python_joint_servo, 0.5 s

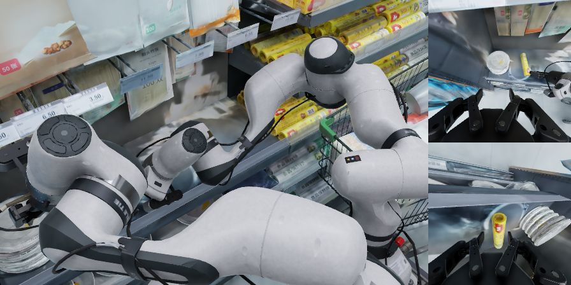R joints 144 -76 -110 -120 -127 140 -78, 541 102 78, 48 42 -77, -16 90 40, 64. L joints -144 70 147 -165 -40 126 26, 367 325 364, 49 12 -86, 9 -99 -9, 71. Camera -264 384 1052, 58 -45 -68, -61 -79 0
right.servo_j([2.507, -1.331, -1.912, -2.096, -2.218, 2.435, -1.356])
right.gripper.move(0.064)
left.servo_j([-2.514, 1.229, 2.561, -2.884, -0.694, 2.201, 0.461])
left.gripper.move(0.071)

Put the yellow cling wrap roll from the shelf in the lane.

right.servo_j([2.564, -1.363, -1.919, -2.052, -2.266, 2.399, -1.301])
left.gripper.move(0.072)
